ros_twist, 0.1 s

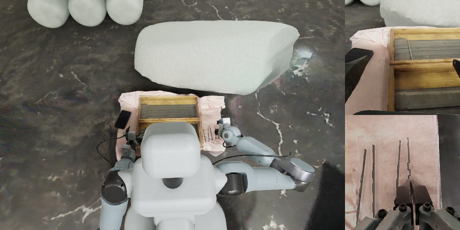R 431 -315 257, 50 2 -87, 4 -100 0, 3. L 419 212 385, 95 -14 -27, -14 -99 2, 101. Camera -169 -9 1533, 50 0 -87, -3 -100 -2

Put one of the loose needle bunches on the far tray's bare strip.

right_twist: {linear: {x: 0.004, y: 0.011, z: 0.149}, angular: {x: 0.02, y: 0.02, z: 0.00}}
right_gripper: {position: 0.000}
left_twist: {linear: {x: 0.000, y: 0.000, z: 0.000}, angular: {x: 0.00, y: 0.00, z: 0.00}}
left_gripper: {position: 0.101}
